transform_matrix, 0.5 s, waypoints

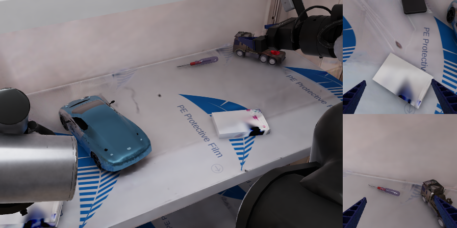R 536 -228 145, 96 13 -24, 13 -99 2, 103. L 396 430 96, 69 4 -72, 5 -100 0, 103. Camera -61 405 553, 66 -41 -63, -53 -85 0
right matrix: 0.236 0.135 0.962 0.536 0.048 -0.991 0.127 -0.228 0.970 0.017 -0.241 0.145; gripper: 0.103
left matrix: 0.719 0.054 0.692 0.396 0.038 -0.999 0.039 0.430 0.694 -0.002 -0.720 0.096; gripper: 0.103

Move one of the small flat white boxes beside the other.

right matrix: 0.245 0.256 0.935 0.518 0.087 -0.966 0.242 -0.201 0.965 0.022 -0.260 0.135
left matrix: 0.720 0.206 0.662 0.399 0.160 -0.978 0.131 0.429 0.675 0.012 -0.738 0.089; gripper: 0.099
